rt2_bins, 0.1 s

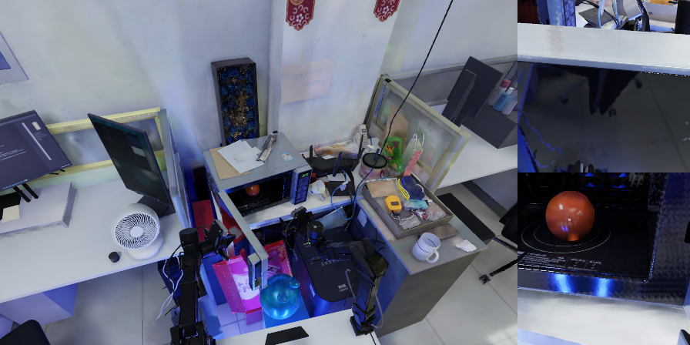R 464 -126 118, 93 36 -11, 36 -93 0, 87. L 332 152 222, 41 -87 -27, -90 -44 2, 4. Camera -280 175 1167, 70 -15 -70, -20 -98 0

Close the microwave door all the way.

0 119 108 129 129 126 130 0 128 128 128 128 128 128 249
